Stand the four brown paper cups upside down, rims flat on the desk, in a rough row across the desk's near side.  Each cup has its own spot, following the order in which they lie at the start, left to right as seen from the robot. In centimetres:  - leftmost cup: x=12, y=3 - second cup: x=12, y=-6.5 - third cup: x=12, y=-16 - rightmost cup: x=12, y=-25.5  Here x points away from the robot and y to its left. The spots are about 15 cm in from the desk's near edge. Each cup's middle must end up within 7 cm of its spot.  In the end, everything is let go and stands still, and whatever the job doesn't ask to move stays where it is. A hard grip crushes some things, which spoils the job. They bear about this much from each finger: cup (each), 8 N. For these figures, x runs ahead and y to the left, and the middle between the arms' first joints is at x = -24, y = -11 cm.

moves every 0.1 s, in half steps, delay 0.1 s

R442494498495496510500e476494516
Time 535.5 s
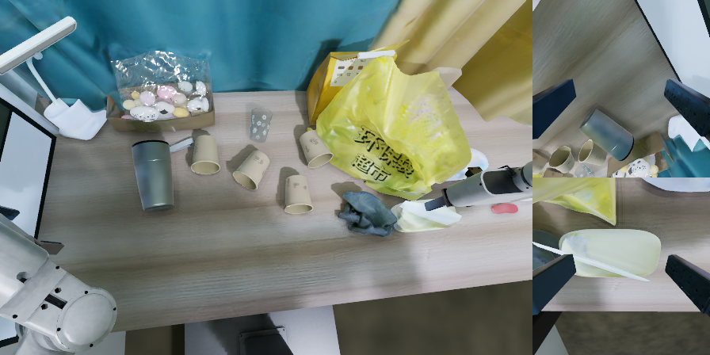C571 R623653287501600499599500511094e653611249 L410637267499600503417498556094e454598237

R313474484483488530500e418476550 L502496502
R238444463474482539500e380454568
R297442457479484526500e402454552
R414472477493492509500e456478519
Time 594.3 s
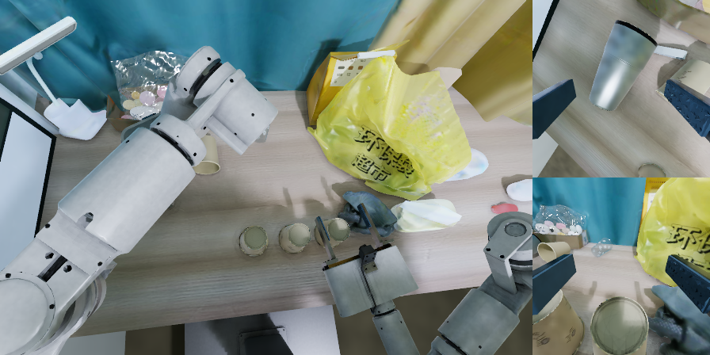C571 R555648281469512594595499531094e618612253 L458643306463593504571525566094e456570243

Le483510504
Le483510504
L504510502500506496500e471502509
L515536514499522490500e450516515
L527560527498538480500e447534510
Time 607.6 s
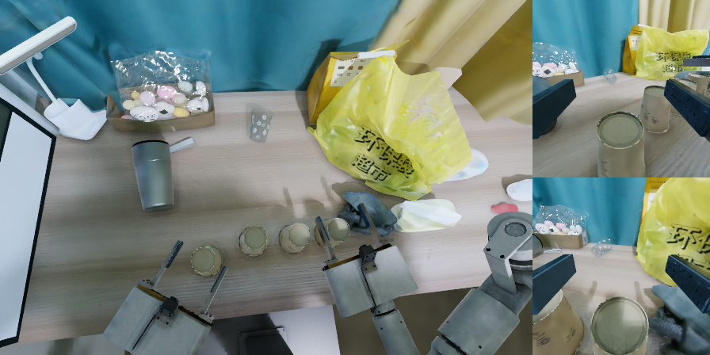C571 R555648281469512594595499531094e618612253 L483647258545502589589500455094e436634119

hold
hold
hold
hold
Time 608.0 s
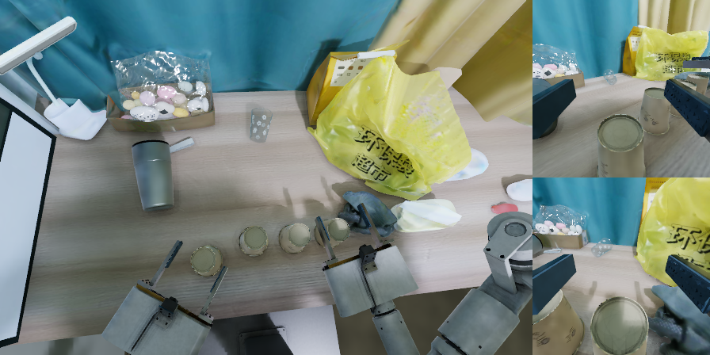C571 R555648281469512594595499531094e618612253 L483646258545502589589501455094e435634119

hold
hold
hold
hold
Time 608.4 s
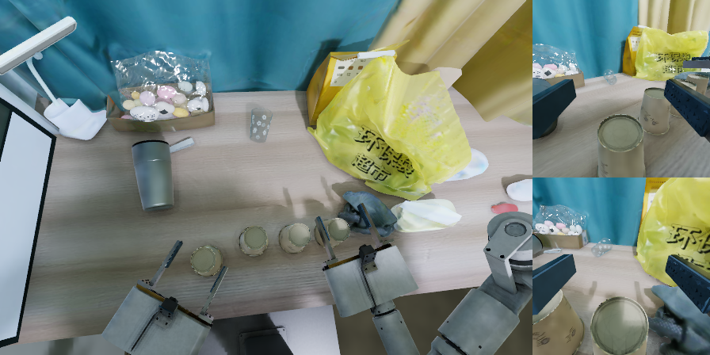C571 R555648281469512594595499531094e618612253 L483646258545502589589501455094e435634119

hold
hold
hold
hold
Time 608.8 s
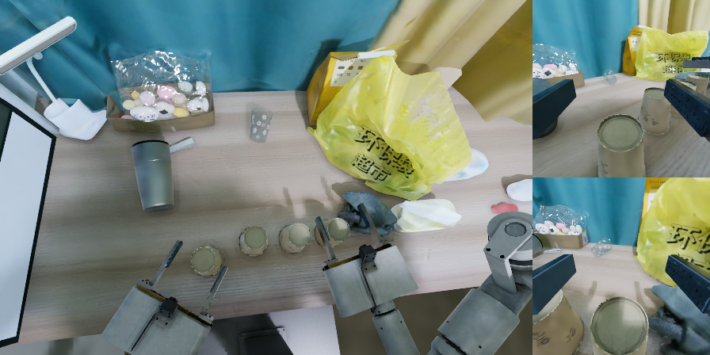C571 R555648281469512594595499531094e618612253 L483646258545502589589501455094e435634119

hold
hold
hold
hold
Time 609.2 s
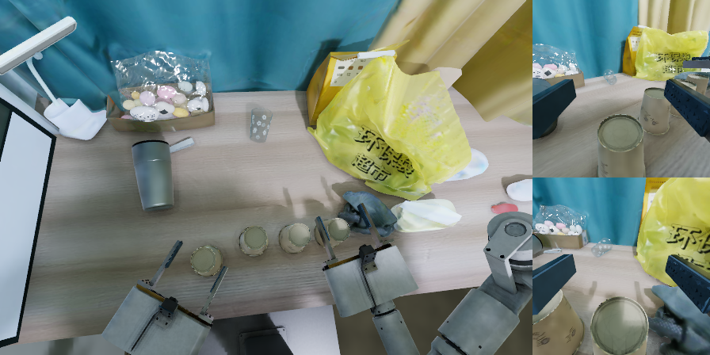C571 R555648281469512594595499531094e618612253 L483646258545502589589501455094e435634119

done
